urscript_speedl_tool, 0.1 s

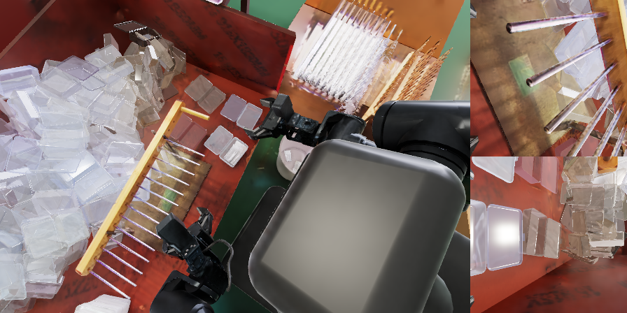R 47 764 355, -79 41 46, 50 0 87, 106. L -144 721 11, -45 74 50, 73 -1 68, 106. Camera 798, 0 96 27, 100 0 0

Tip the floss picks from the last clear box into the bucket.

speedl(in_tool([0.043, -0.134, -0.068, -0.12, -0.07, 0.01]), a=5) # right
rq_move(1) # right
speedl(in_tool([0.000, 0.000, 0.000, 0.00, 0.00, 0.00]), a=5) # left
rq_move(1) # left
